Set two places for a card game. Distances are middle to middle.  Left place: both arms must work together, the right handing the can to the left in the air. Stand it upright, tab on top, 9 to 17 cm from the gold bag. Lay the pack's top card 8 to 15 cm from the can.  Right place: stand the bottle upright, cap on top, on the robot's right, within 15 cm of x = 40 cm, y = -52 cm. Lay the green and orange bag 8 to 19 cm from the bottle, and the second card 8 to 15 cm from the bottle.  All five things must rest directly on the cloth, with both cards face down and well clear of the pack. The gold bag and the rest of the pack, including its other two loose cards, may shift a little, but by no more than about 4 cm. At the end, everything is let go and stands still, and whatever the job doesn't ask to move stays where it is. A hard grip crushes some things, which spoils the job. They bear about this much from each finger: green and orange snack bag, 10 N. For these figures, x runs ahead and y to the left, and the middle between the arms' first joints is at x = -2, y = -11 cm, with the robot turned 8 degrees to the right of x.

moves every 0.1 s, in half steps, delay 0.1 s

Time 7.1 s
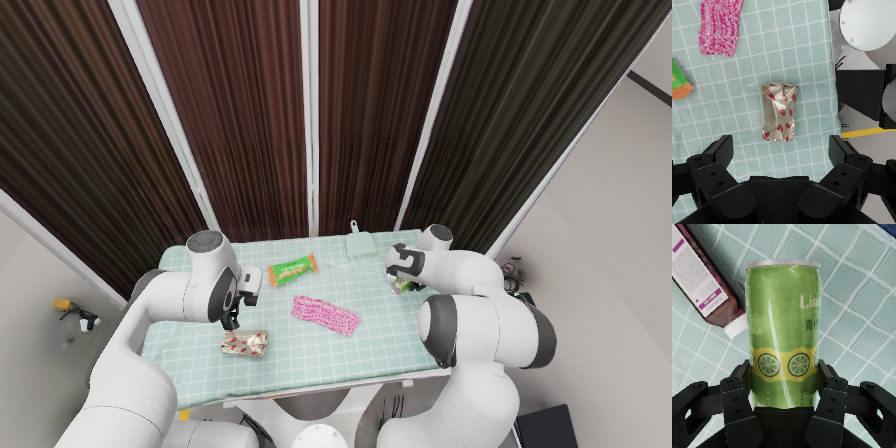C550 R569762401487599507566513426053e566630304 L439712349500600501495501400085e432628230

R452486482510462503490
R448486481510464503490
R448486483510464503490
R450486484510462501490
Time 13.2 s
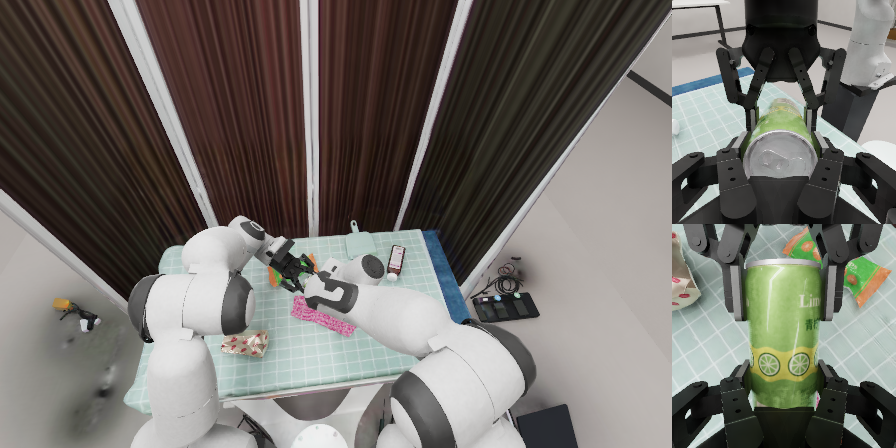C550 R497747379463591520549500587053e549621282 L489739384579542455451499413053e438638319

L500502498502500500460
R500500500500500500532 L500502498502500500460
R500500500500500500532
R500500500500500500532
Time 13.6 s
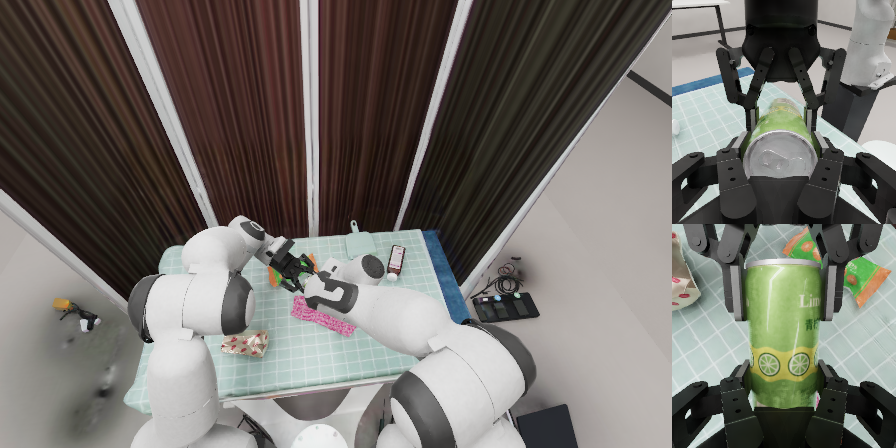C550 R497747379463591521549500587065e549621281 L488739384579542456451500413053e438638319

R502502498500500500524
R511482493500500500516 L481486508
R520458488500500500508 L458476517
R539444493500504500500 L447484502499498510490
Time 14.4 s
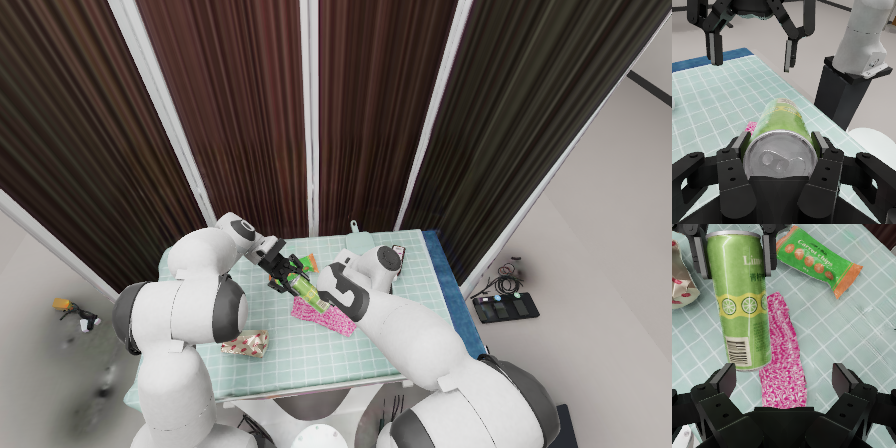C550 R508735380466591523557500582085e548620269 L478738381574554459455493411053e437632311

R543516524499522494500 L483508478501492522490
R539520527500522496500 L489504472501492522490
R540522531500530496500 L481514471501490528490
R541520527500522496500 L485510476503492525490
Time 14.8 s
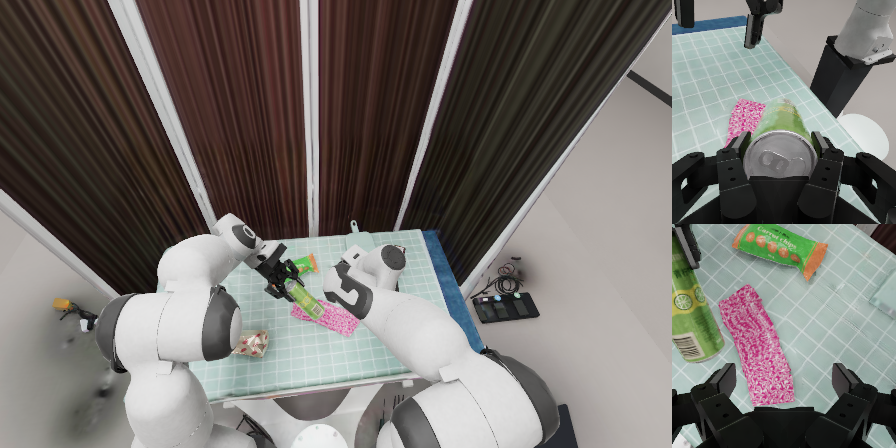C550 R519739386475592529573498568085e549620273 L474740375563569464464485408053e436626301

R539526527500522496500 L490504470504490521490
R542522535502530498500 L481512473505488527490
R537522529502522496500 L487512476505492523490
R537528527502522498500 L492506471504490521490
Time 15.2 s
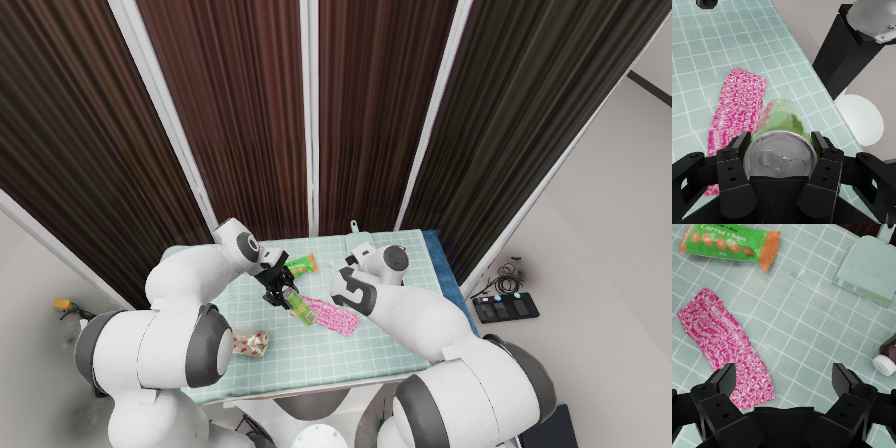C550 R527743391481593533582497556085e551621279 L472742370554578470472483405053e436623292

R542522533504530499500 L481510475503486527490
R535520526502522496500 L485510478505490523490
R537528527502522498500 L492506471505490521490
R542522535506530501500 L483512474507486527490
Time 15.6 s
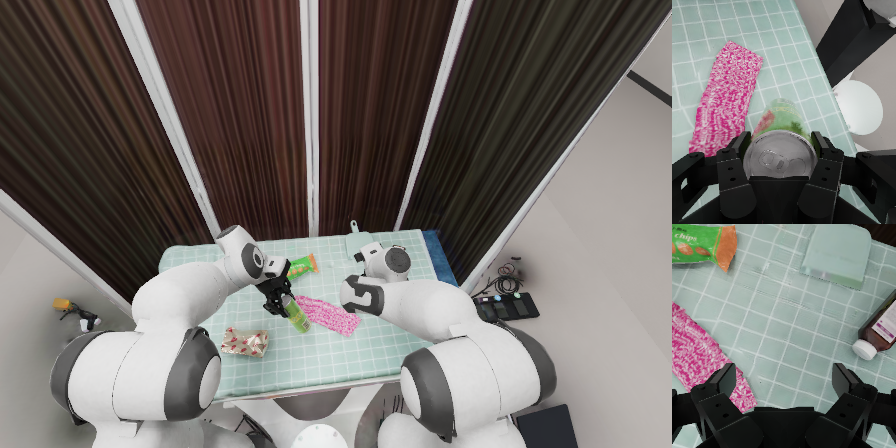C550 R534746397488592537591495540085e555622286 L469743366544586475483481403053e434620282

R537520529506522499500 L485512478505490523490
R537528527506522501500 L489508472507490521490
R534520532508528501500 L483510478507486525490
R531516526506520499500 L486510480508490519490
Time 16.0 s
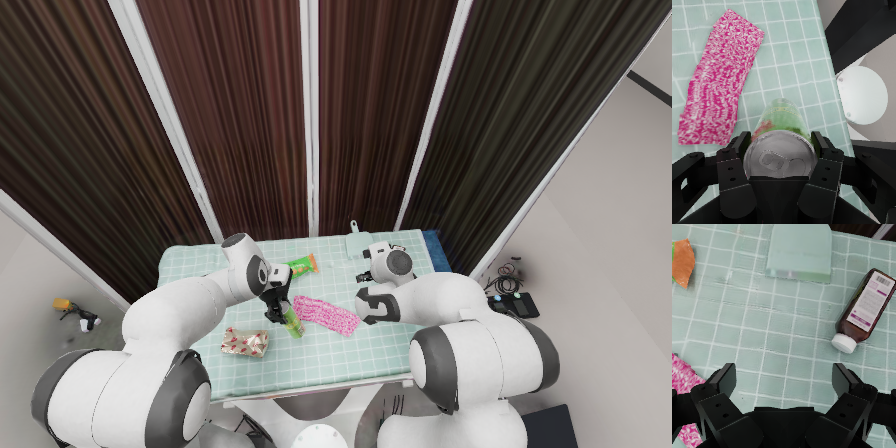C550 R543750403496590543597494521085e559624293 L465746361529594483496484401053e433619275

R518516514502508500500 L498502488503496506490
R520514521504516502500 L489506493506490513490
R542522533508530503500 L482516480509484525490
R537524531508522501500 L489514474509490521490
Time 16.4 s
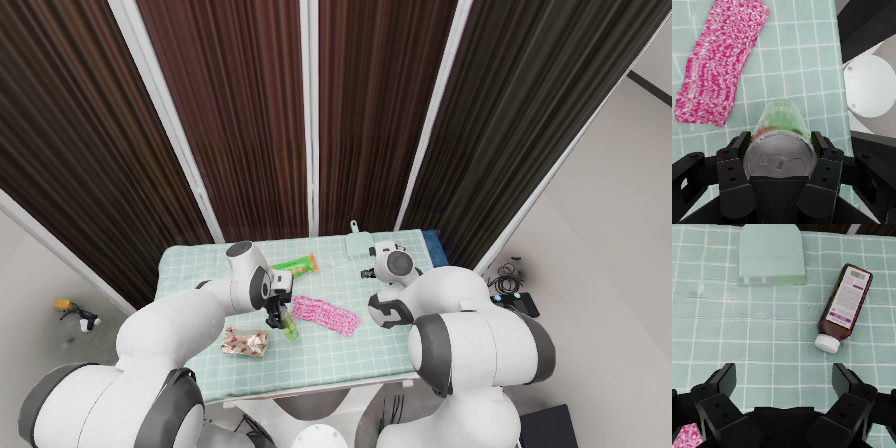C550 R550753407503589546600494507085e559626298 L464748357520597489504488401053e433619270

R533528530508518501500 L489514478510490519490
R537524531510526503500 L482520486511484524490
R535518528510520501500 L488518484509488521490
R533528530510520503500 L495520489508492513490
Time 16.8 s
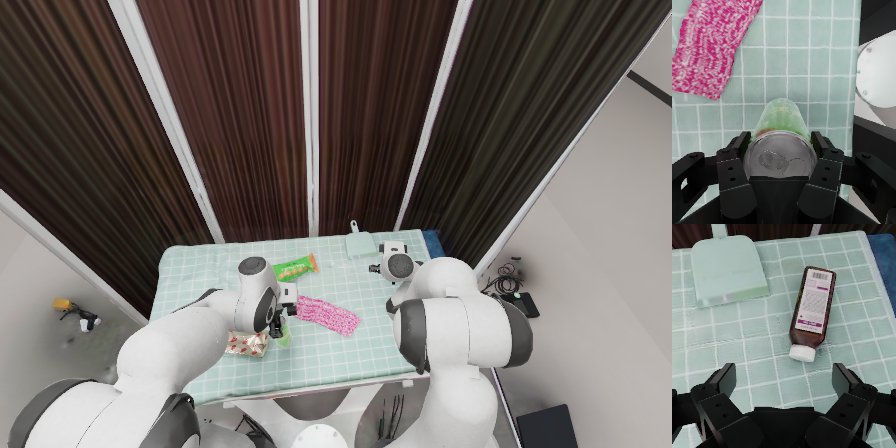C550 R558757414509586551599494491085e553631306 L462752352506600496514495401053e434619265

R533528528509524505500 L494516503509492511490
R531524530510518501500 L494520501507494511490
R517528524508512501500e439544539 L500514500503498506490
R514526518506510503500 L499506506
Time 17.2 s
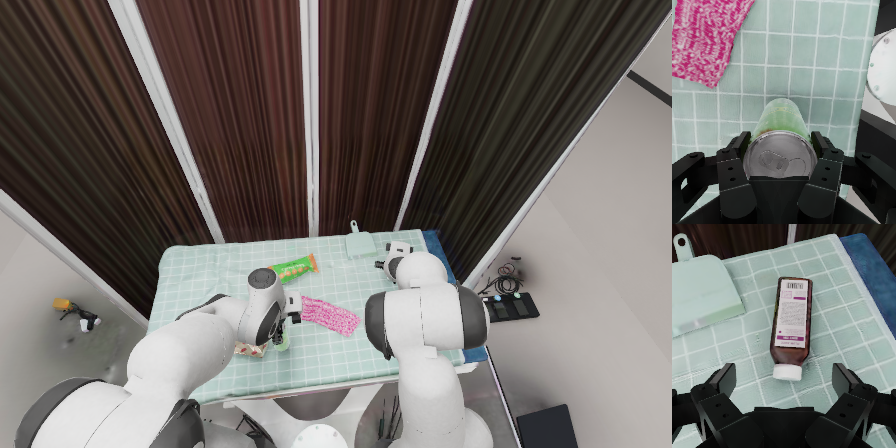C550 R563762419515583554597498477085e542638314 L461755351501600499518499402053e435619265

R514524520504508502500 L497504506
R510520517504506502500 L501506504
R506516513504506500500 L501504504
R505516509 L500504504
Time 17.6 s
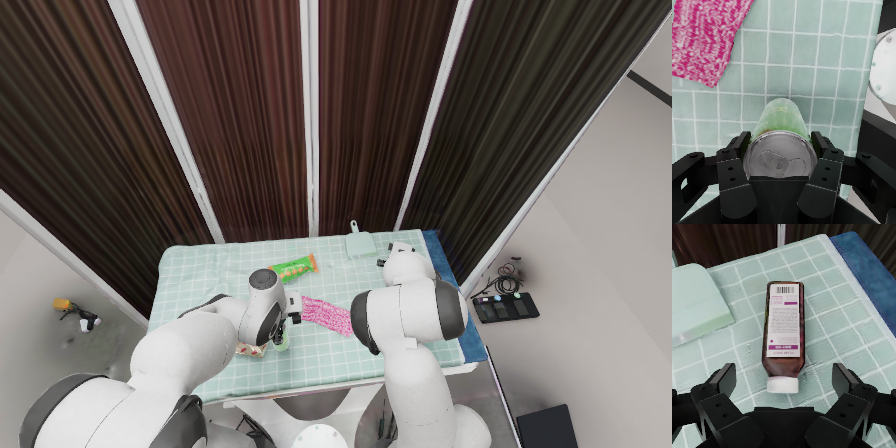C550 R566765422517581556596499472085e537643318 L461756352500600499518499402053e436619266

R503516508502504500500 L500502504
R505512509 L500502504
R503508504 L500508504
R500506500 L500512504
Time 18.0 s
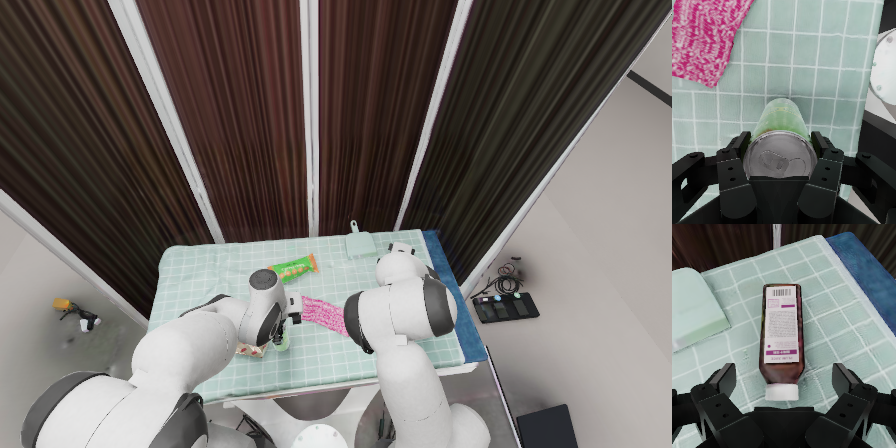C550 R567767423518581556595499470085e534646320 L461757352500600499518499402053e436619267

L500510504
R500504500 L500502504
R500504500
R500504500
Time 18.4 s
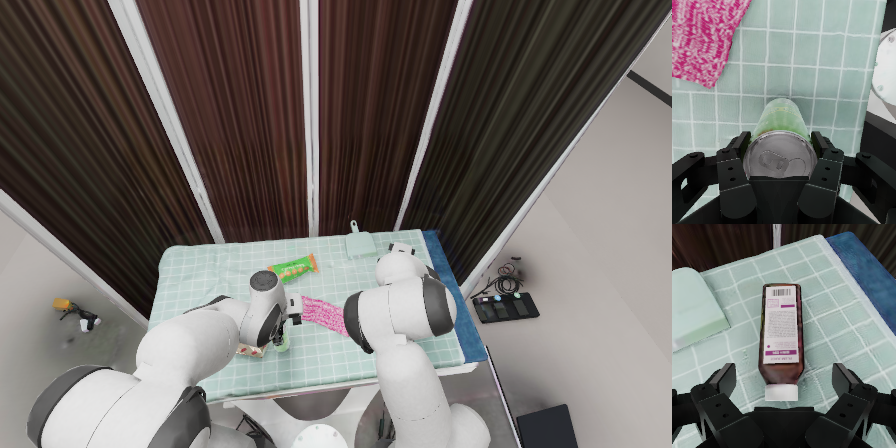C550 R567767423518581556595499470085e534646320 L461758352500600499518499402053e436619268

R498504500
R498506500
R498506498
R498504498
R498504498
R498504498
R498504498
R498504498
R500504500
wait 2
L500504500
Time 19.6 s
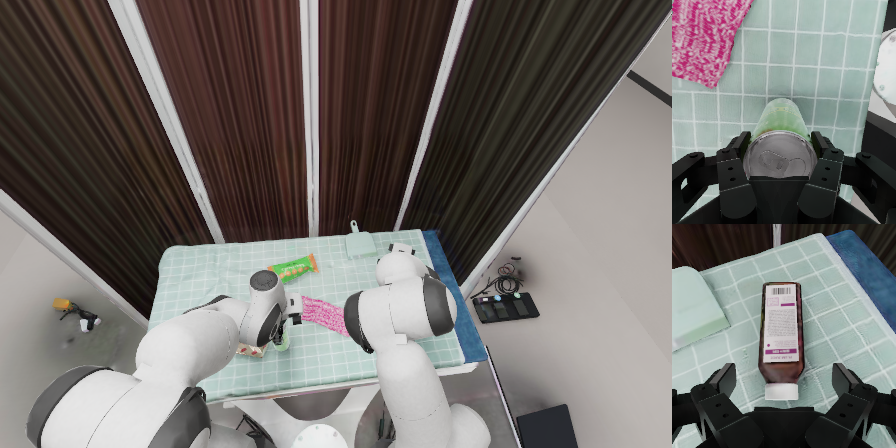C550 R567767423518581556595500470085e534646320 L461758352500600500518500402053e436619268

L500508500
L500512500
L500514500
L500512500
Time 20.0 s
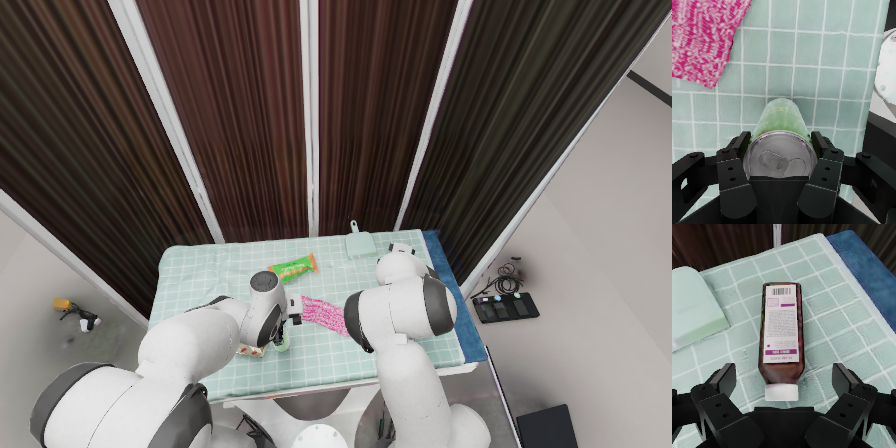C550 R567768423518581556595500470085e534646320 L461760352500600500518500402053e436619269

L500512500
L500512498
L500516498
L500500500
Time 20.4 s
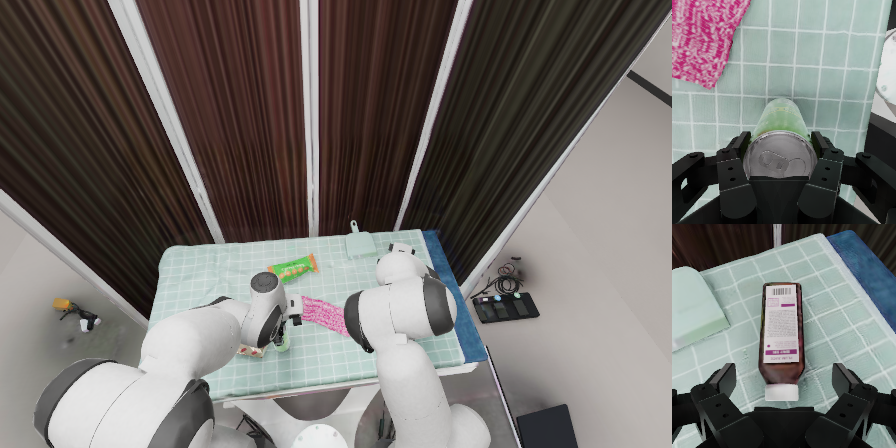C550 R567768423518581556595500470085e534646320 L461760353500600500518500402054e437619270

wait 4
L500498500
L500498500500500500531
L500498500500500500531
L500498498500500500531
L498500498500500500524
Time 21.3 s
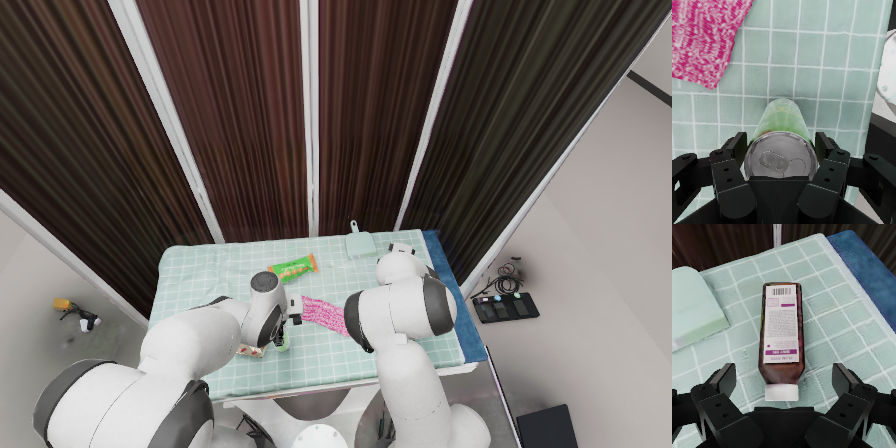C550 R567768423518581556595500470085e534646320 L461760353500600500518500402070e436619269

L498478498500500500515
L500456498500500500507
L500428496
L501420494
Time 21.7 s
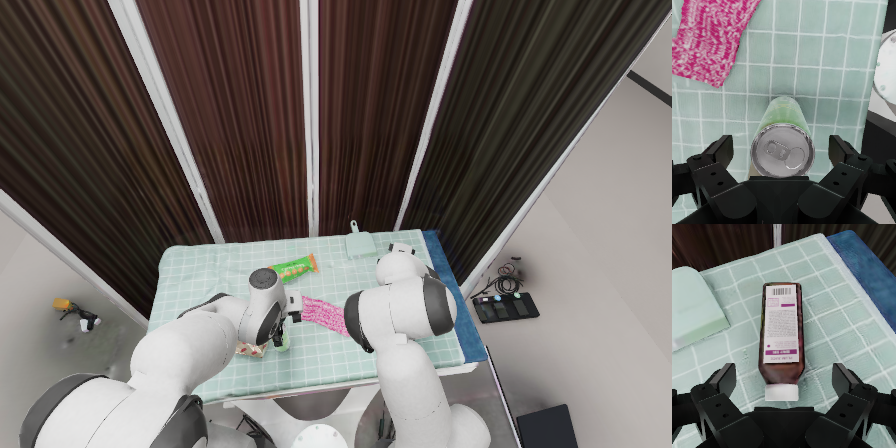C550 R567768423518581556595500470085e534646320 L460749353500600501518501402085e435619261

L501452494
L500488496
L502514498
L502510500
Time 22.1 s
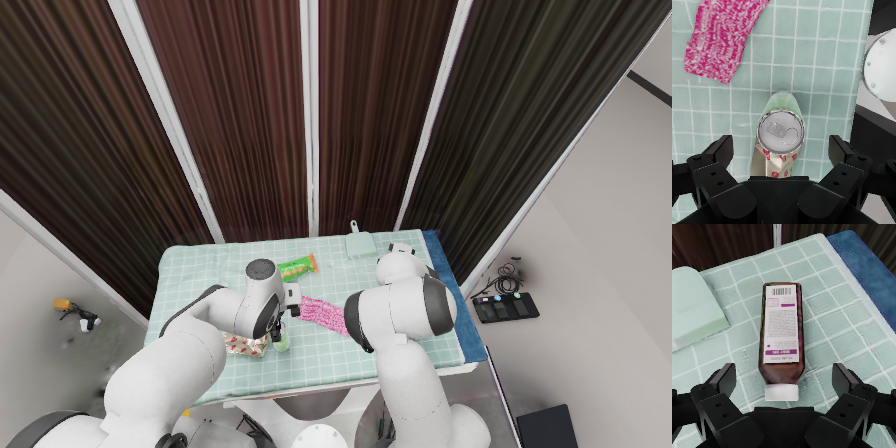C550 R567768423518581556595500470085e534646320 L460745353500600500519500402085e433620255

hold
hold
L502502496
L502502496
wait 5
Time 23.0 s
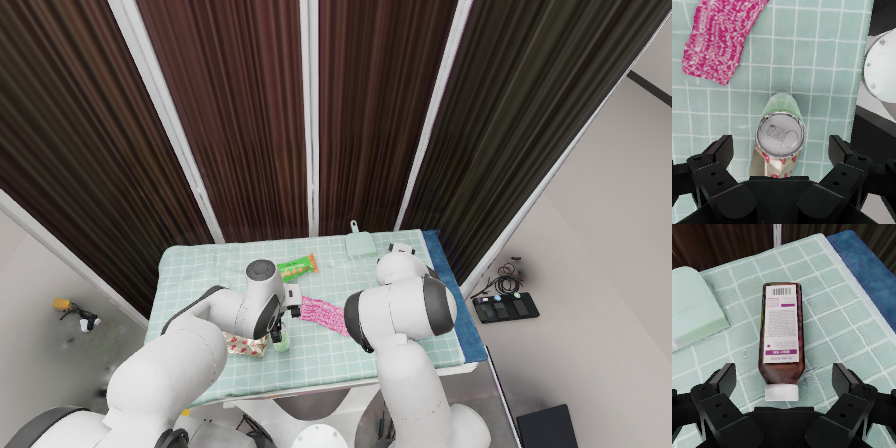C550 R567768423518581556595500470085e535648322 L461745352500600500518500402085e434620256

hold
R504524517
R508548535
R510566548
R506540533
R503524523
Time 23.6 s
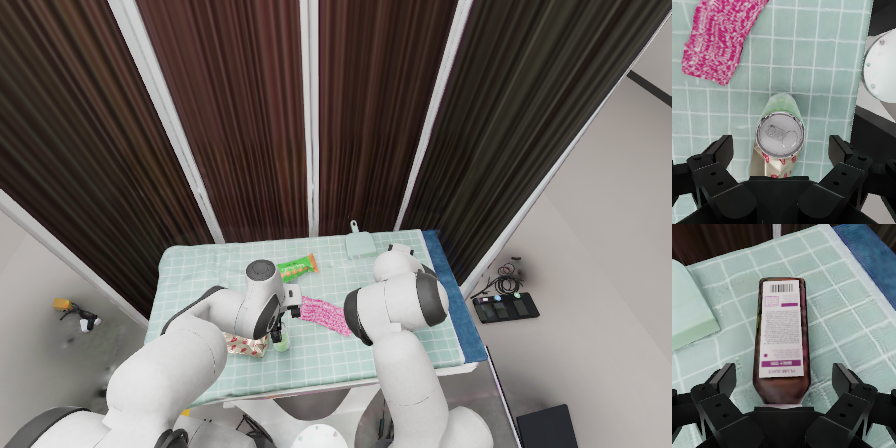C550 R569778430518581556595499470085e535656328 L461745352500600500518500402085e433620256

R505522521
R505532521
R505528521
R501510512
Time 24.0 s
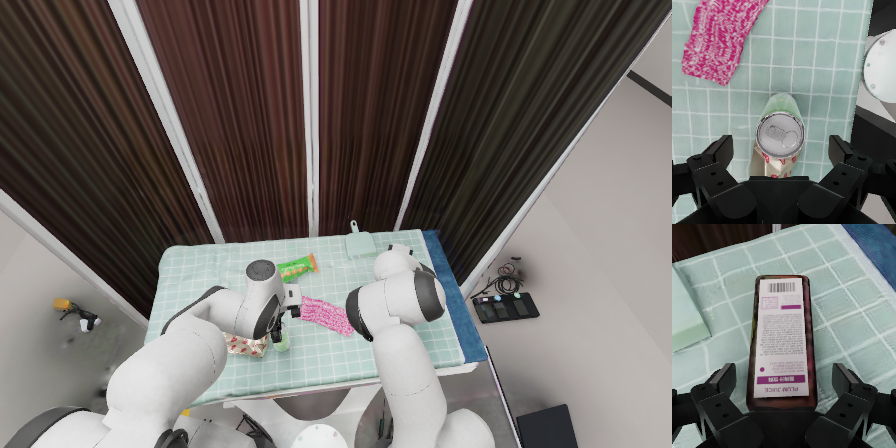C550 R570784434518581556595499470085e536661332 L461745352500600500518500402085e433620256

R501504508
R502504502500498500460
R500502502500498500460
R500498500500500500460
